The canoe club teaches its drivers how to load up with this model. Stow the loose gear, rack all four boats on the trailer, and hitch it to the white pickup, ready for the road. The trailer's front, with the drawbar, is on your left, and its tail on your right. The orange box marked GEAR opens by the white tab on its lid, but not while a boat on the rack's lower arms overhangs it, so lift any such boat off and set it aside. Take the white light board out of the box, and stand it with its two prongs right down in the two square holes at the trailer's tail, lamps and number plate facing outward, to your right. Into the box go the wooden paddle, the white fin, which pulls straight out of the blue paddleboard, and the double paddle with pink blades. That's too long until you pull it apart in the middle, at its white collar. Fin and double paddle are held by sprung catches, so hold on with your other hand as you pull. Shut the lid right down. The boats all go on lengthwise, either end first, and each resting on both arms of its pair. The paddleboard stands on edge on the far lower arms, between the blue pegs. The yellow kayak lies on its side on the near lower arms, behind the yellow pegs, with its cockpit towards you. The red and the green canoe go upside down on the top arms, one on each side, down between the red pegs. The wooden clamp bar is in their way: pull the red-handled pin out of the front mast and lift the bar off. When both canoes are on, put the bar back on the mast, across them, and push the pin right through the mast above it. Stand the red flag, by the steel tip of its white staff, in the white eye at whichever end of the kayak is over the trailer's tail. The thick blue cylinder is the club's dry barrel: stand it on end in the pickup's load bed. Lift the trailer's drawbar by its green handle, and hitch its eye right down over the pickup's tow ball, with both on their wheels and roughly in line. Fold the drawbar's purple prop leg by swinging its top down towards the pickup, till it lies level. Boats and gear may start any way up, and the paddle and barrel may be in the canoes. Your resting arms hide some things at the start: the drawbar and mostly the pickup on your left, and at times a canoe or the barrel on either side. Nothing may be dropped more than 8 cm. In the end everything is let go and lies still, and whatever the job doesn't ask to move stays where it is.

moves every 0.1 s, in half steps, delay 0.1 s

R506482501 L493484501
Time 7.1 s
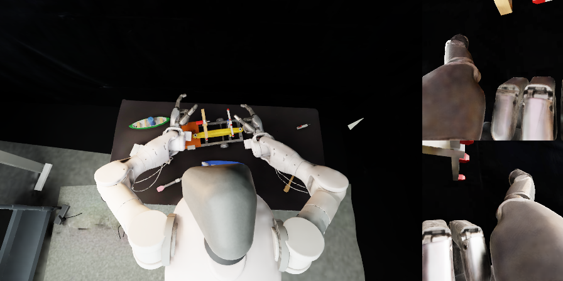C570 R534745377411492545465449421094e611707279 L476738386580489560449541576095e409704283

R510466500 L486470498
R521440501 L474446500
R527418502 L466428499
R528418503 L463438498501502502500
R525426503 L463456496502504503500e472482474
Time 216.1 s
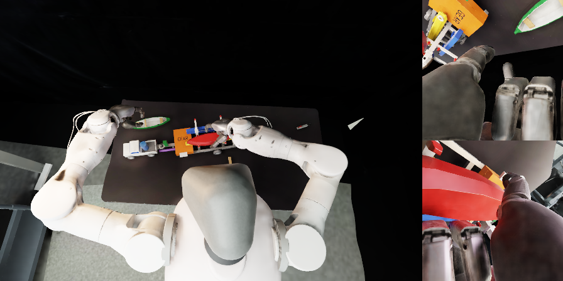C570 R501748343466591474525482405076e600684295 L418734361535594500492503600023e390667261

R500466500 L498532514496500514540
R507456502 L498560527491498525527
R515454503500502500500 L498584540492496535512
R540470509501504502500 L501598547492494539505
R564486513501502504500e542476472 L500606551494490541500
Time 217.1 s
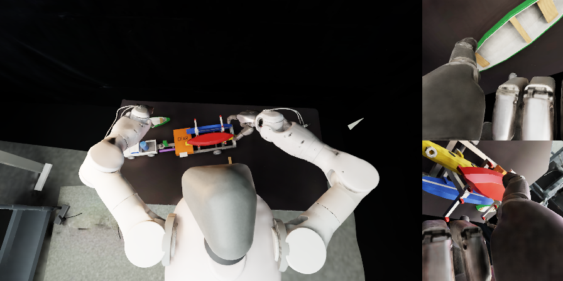C570 R530736350460589478522485403076e617678282 L417772380485599492476504597071e411674292

R621496524506508501500 L503506500
R619494526506508501500
R621496524506510498500
R620496523508510497500
R619496521509510495500
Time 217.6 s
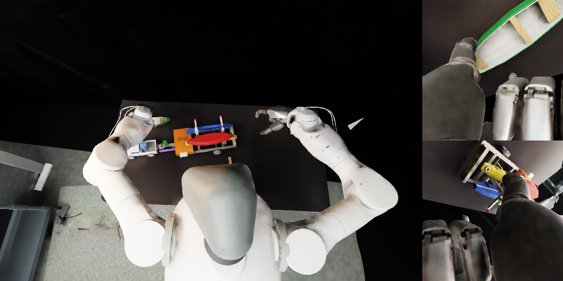C570 R563734357460590486514491401076e626678269 L417774380484598492475503597071e413676294

R610496520508510494500
R599496519506508495500
R571498513505506496500
R545498508503504498500
R519498505
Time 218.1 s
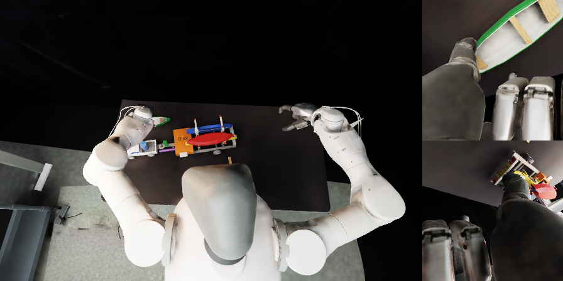C570 R588734361463593494506496400076e630678263 L417774380484598492474503597071e413676294

R504500502
hold
hold
L497512500
L496522501
L494530499
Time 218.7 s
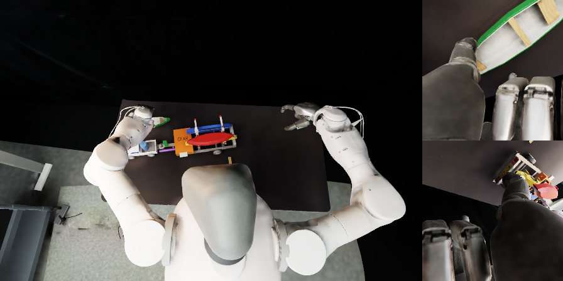C570 R590733362463593495506497400076e630678263 L416775380483598492474503597071e414677294

L494534499
L496532498
L497528500
L499516498501500502468
L502504499501500502468
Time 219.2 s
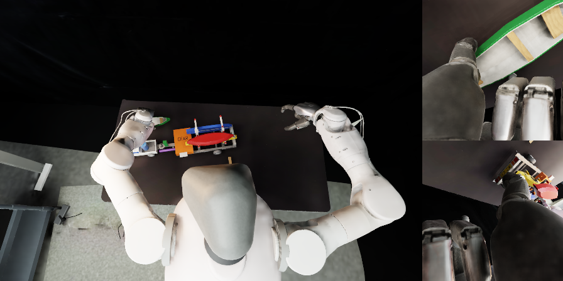C570 R590733362463593495506497400076e630678263 L415783380483598492474503597063e416683296

L500500500500500500489
L500500500500500500490
L500500500500500500490
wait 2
L500484500
L500468500
L498464501
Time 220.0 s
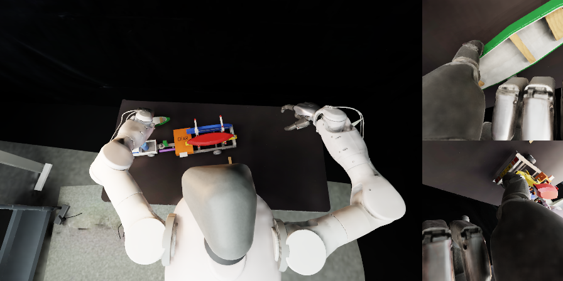C570 R590733362463593495506497400076e630678263 L416781380483598493474503597054e415682295

L498466501
L498480501
L498496501
hold
hold
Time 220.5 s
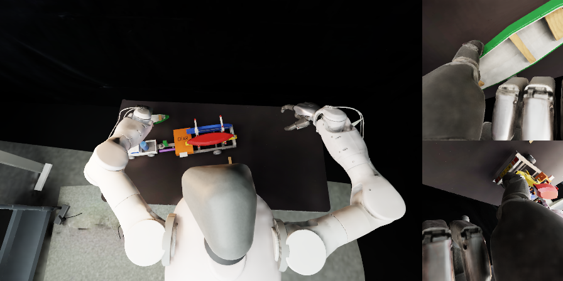C570 R590733362463593495506497400076e630678262 L415776380483598493474503597054e413677294

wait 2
R488494497501500507494 L513492500501500492490
R476488496502500516494 L528484501503500485490
R456478496503500530500 L554468504508498471490
R438468495504500540500 L575456505508498458490
R427460491503500549500 L585444504510498451490
R419454490503500556500 L593438505513498449490
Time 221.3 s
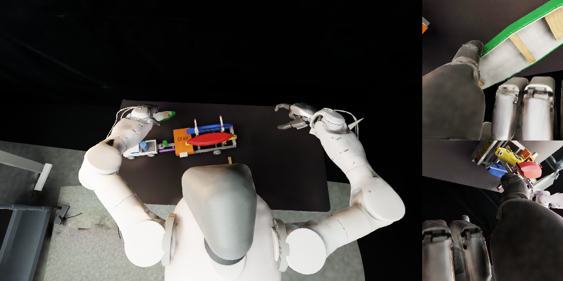C570 R578727361440580497506501400073e630680262 L429768381510600498474505596054e409676290

R420452489503500556500 L594434503514500450490
R423450489502500557500 L592432501514500450490
R424450491502500557500 L592430501514500450490
R426452490499502557500 L591430500513502452490
R429450490499502557500 L587430498514502453490
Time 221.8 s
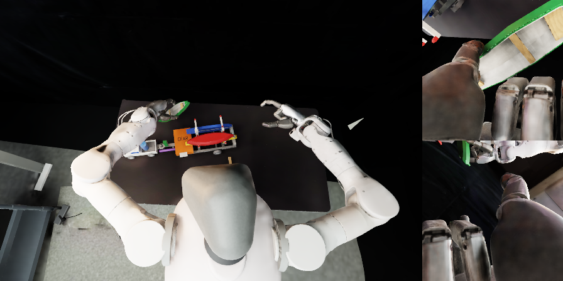C570 R557713358407536499503506400073e629684263 L455749381555583510476504597054e403676285

R431450490499502557500 L589430496515500455490
R441456490497504551500 L589430494514502456490
R450462491496504544500 L589428491515504458490
R465474494496502531500e489536509 L589428484512504460490
R478484497498500520500e491534502 L590430478510506461490
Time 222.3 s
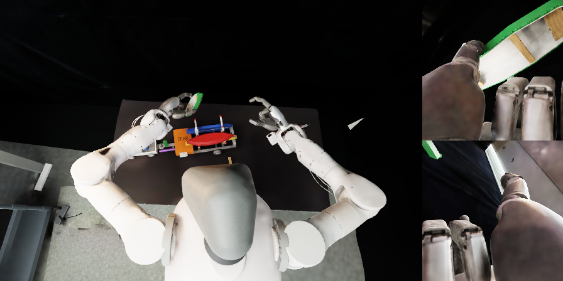C570 R541701356401490502497504400073e626691267 L480729379584551518479500598054e403679284

R492494499499502508500 L589432471510510464490
L588436464507512467490
L587436459504514469490
L588438456503516472490
Re499520493 L585438456502518473490
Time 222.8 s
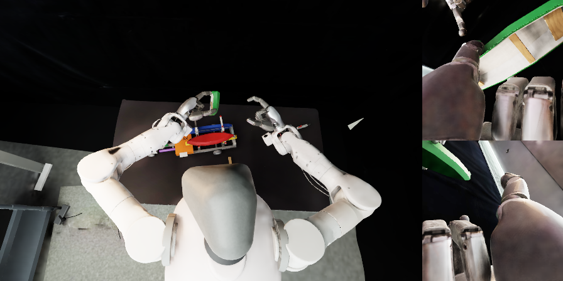C570 R539700356401484503496504400073e625695267 L504711370597521510490499599054e407683288

Re498524491 L584438452499520473490
L577442455497518477490
L569450458496516482490
L549464469497512487490
L531476481498508491490
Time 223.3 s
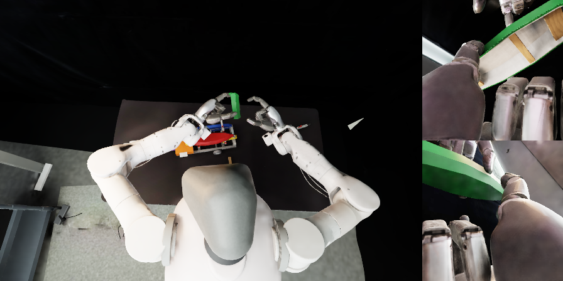C570 R539700356401484503496504400073e625697266 L524696359600500494506501600054e412685292

L514490492
Re498516494 L505498496
Re499514496
hold
hold
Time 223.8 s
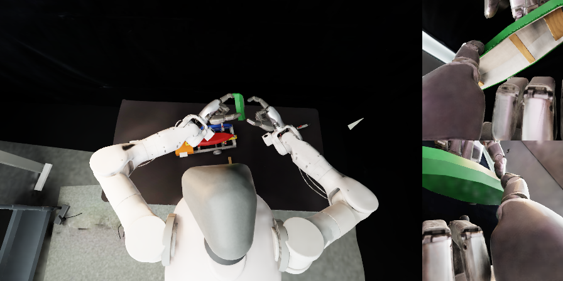C570 R539700356401484503496503400073e625699265 L527694357600497492508501600054e414686294

hold
hold
hold
hold
hold
